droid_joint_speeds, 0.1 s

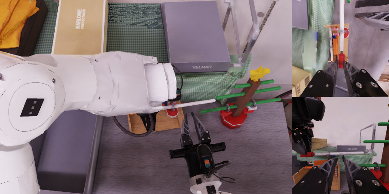R joints -80 -30 16 -128 24 -17 -64, 361 -113 46, 98 17 0, 17 -98 -1, 20. L joints -50 -91 53 -106 -115 39 -9, 385 11 60, 21 3 -98, -96 -17 -21, 16. Camera 24 3 876, 44 0 -90, 1 -100 0

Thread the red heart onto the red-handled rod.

[-0.03, 0.30, 0.02, 0.17, 0.07, -0.51, 0.16, 0.51, -0.15, 0.07, 0.15, -0.20, 0.05, -0.14, -0.03, 1.00]
